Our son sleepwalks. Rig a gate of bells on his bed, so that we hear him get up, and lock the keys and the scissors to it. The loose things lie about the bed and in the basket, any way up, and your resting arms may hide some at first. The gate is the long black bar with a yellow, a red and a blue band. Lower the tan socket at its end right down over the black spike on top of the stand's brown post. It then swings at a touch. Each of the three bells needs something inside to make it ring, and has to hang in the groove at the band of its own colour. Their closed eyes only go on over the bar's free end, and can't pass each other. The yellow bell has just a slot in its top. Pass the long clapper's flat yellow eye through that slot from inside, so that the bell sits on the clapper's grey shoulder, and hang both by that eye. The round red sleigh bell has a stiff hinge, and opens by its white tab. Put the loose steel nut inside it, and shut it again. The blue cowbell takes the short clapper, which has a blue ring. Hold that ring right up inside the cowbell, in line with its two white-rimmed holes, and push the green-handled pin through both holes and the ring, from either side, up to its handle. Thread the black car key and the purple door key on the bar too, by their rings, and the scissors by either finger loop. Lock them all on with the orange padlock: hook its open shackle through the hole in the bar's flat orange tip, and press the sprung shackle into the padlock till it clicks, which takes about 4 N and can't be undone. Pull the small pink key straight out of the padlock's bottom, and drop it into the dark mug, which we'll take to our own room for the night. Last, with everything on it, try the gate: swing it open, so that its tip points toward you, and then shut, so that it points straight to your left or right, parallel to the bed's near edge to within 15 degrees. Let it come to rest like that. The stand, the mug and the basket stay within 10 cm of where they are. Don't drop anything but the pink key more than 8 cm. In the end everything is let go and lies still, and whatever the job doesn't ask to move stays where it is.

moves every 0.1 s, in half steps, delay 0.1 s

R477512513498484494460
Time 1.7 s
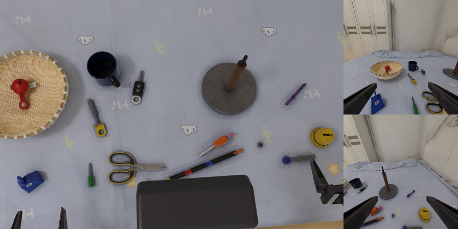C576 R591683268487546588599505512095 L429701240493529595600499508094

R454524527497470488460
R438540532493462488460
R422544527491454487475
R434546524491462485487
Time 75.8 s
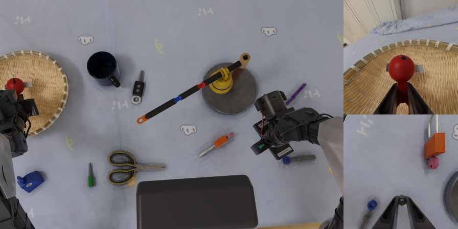C576 R572744285500600499446501584014 L389740321470567568595521521015

hold
hold
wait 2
L524480495499504490490
L547462491497510480490
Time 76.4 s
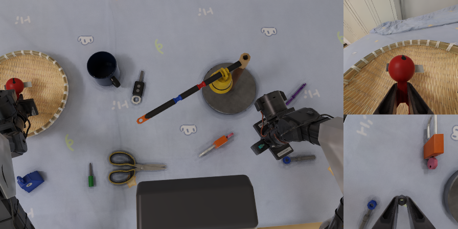C576 R572744285500600500446500584014 L390740320471568567596520521015

L550448495499512480490
L552442495501512480490
L559444492499512476490
L557446489499510478490
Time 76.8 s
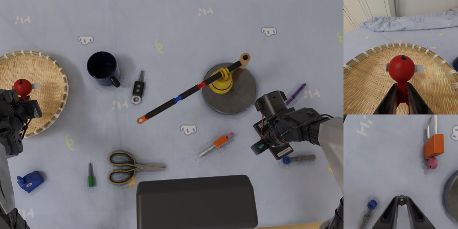C576 R572744285500600500446500584014 L400733317490575566599503512015

L559446490501510478490
L565448488501510478490
L567450484499510476490
R478478501499500510490 L567450484499508476490
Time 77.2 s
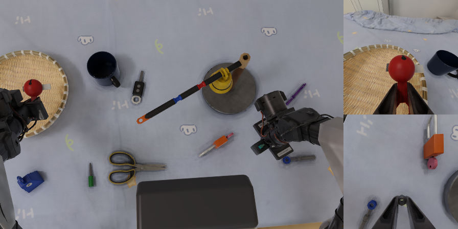C576 R572744285500600500446500584014 L410725314504576565599489507015

R456458501499500520490 L567452484499508476490
R443442507500500526490 L569454484501508476490
R466462506501500518490 L545470491501506486490
R466460504501498518490 L545472489501506486490
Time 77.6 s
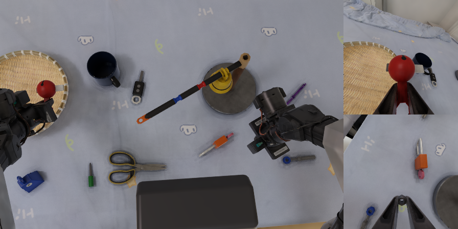C576 R564736286487599499447494584014 L423717311520574564596473502015

R458452499497498522490 L557470481497506480490
R448438503498498526490 L569462478497508476490
R468458504501498516490 L547472487499506486490
R468460502501498516490 L547474487499506484490
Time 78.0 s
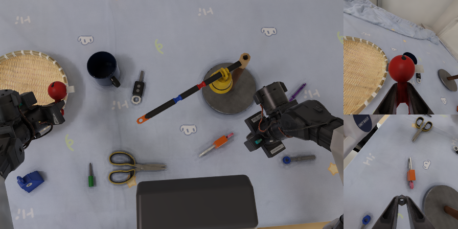C576 R556727285474597496447489584014 L433711307531572562592461499015

R458450501499498522490 L557470479497506478490
R450440503500496526490 L568464476497508476490
R452436505502496528490 L568462474497510476490
R452436505500496528490 L570462474495510476490
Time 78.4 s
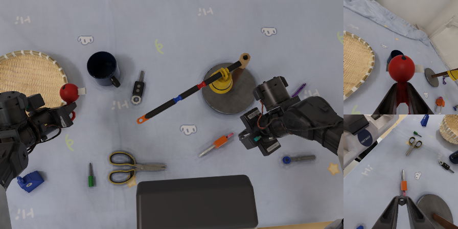C576 R548718285459591494447482583014 L444706304545567559584446497015

R453436507500498526490 L566464474495510476490
R456436505500496526490 L566464474497510476490
R456436505502496526490 L564466474495510476490
R456436505502496526490 L564464472495512476490
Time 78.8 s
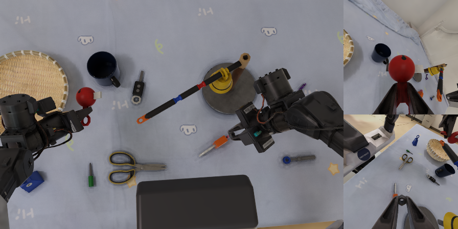C576 R539705285444582492450473582014 L456699299559560553574432495015

R456434505500496526490 L562466474495512476490
R458432505500496526490 L560466474495512478490
R456434505502496528490 L560468474495512478490
R472460504501498516490 L539478482499508486490
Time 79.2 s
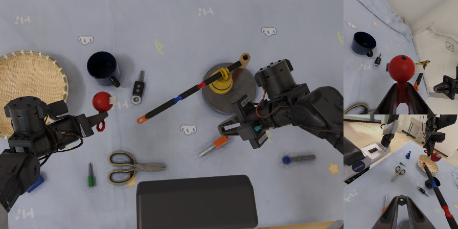C576 R531694286431572491453465581014 L466694295570553547563423493015

R474462504501498516490 L537480482499508486490
R464448504499498522490 L547476481495510480490
R456436503498496526490 L558470475495512478490
R470460504501498516490 L537482484497508486490
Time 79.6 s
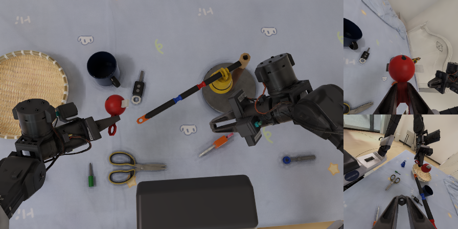C576 R525684286422562490457459581014 L474689291579545542553415492015

R468466504499498514490 L539484484497510486490
R460456502497496520490 L547482483495512482490
R450442503499496524490 L559480480495514478490
R468466504499498514490 L539490486495510486490
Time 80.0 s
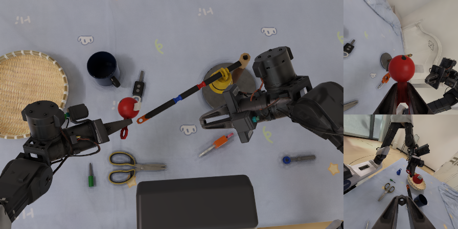C576 R518674286415552488462455581014 L482684288586536537541409491015

R460472504497496516490 L541498486495512486490
R446470505495496522490 L549498487493512482490
R440468504495494522490 L555500483493514482490
R458482503495494514490 L541504486495510488490
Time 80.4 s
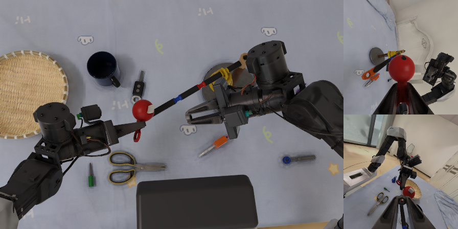C576 R510666287409540486467452581014 L490681286592526530530405491015

R461498510499494512490 L533508488495508490490
R463508514499496512490 L531508490495508490490
R465514514497496512490 L531512490495508490490
R471514510498496508490 L527512492494508492490
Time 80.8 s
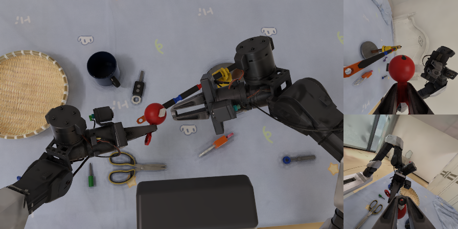C576 R503664289406531483469449580014 L496681284595519525521403491015

R475514509498496506490 L521512491494506494490
R480512507498496506490 L518508493494504496490
R482508507500498506490 L516508493496504496490
R482508507500498506490 L516506493496506496490
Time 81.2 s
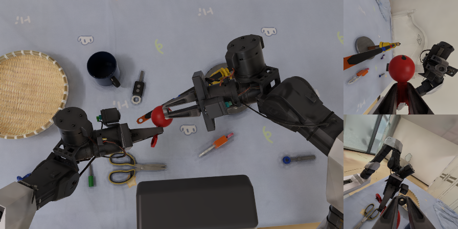C576 R499665290405526482470448580014 L499682283597514522516402493015

R482508505500496506490 L516508493496506496490
R486510503 L514508495496504496490
R490510503 L510506497
R494504502 L506506496
